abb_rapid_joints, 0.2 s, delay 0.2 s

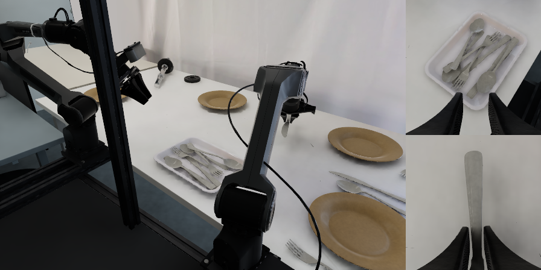R joints 17 140 -116 9 44 -8, 562 -109 65, 47 18 -86, 37 -93 1, 14. L joints -67 36 -33 7 47 -13, 114 127 219, 39 -56 -74, -82 -57 0, 25. Camera -320 -487 510, 65 58 -49, 67 -74 0
T_ROB_R: MoveAbsJ [17.3,140.4,-115.5,8.7,43.8,-8.1], vmax, fine, tool0;
T_ROB_R: g_MoveTo 13.8;
T_ROB_L: MoveAbsJ [-66.7,36.0,-32.7,6.6,46.8,-13.4], vmax, fine, tool0;
T_ROB_L: g_MoveTo 25.0;

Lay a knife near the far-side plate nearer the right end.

T_ROB_R: MoveAbsJ [15.3,150.8,-129.9,-2.6,42.1,11.7], vmax, fine, tool0;
T_ROB_R: g_MoveTo 8.5;
T_ROB_L: g_MoveTo 24.7;
